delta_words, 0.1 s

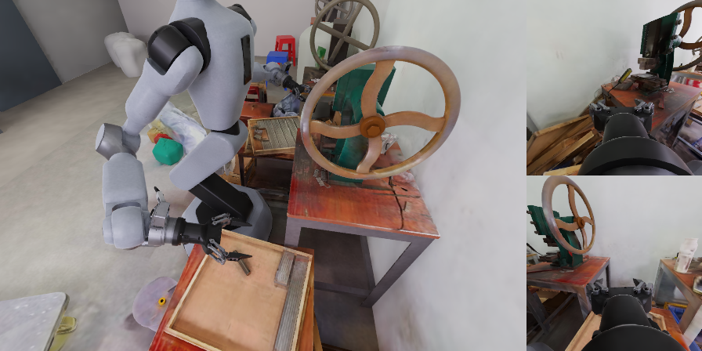R -35 526 323, 96 29 4, 4 1 -100, 90. L 264 523 1172, 71 29 -64, -66 -1 -75, 90. Camera 645, 0 68 74, 100 0 0

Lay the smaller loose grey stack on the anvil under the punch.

L left 11 down 8 away 3 ccw 1 tipleft 1
